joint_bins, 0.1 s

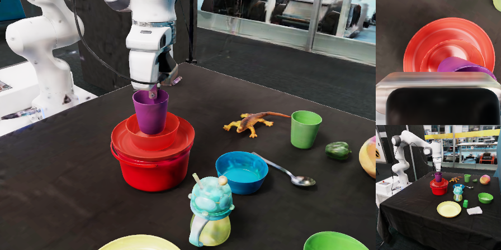R joints 0 5 -8 -111 -4 120 9, 587 -92 197, 4 -9 -100, 50 -86 9, 4. Camera 1103 -588 530, -56 66 -51, 76 65 1

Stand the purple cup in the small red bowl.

128 129 128 126 128 130 128 0
